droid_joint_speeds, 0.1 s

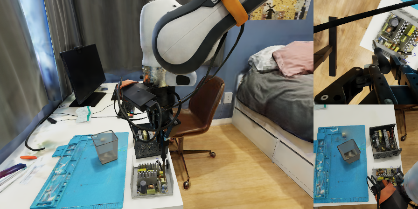R joints 43 -10 -8 -138 -2 128 120, 379 267 239, -3 0 -100, 99 12 -3, 21. Camera -1 456 535, 83 -38 -40, -43 -90 -2

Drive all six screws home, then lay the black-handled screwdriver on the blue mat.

[-0.02, -0.06, -0.01, -0.08, -0.01, 0.03, -0.10, 1.00]
